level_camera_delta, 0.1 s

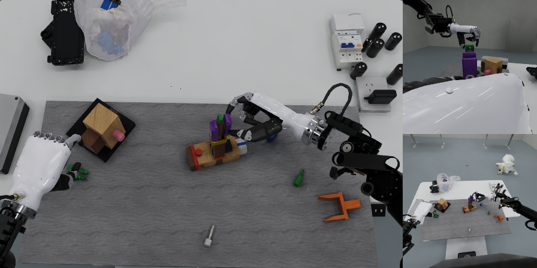R 54 765 315, -97 0 -24, -24 1 97, 21, tips -56 115 184, -63 163 203, -63 120 151, -83 124 141, -103 129 132. L -244 780 256, 50 77 39, 20 -54 82, 33, tips 36 111 188, 38 181 198, 43 127 147, 64 131 139, 85 135 132. Camera 977, 0 93 36, 100 0 0

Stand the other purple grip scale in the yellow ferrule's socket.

R495505500499498499479t500500500i500500500m500500500 L500500500500500500505i500500500m500500500
